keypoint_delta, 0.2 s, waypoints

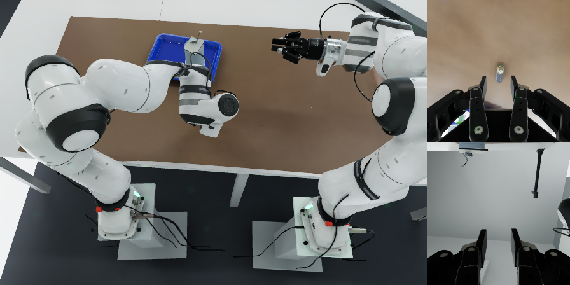R 231 764 775, -99 0 15, -15 1 -99, 30. L -33 1011 618, -25 87 41, -84 1 -54, 40. Camera 1073, 1 90 44, 100 -1 0

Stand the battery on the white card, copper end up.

R500500500 L500502502504500500497500495
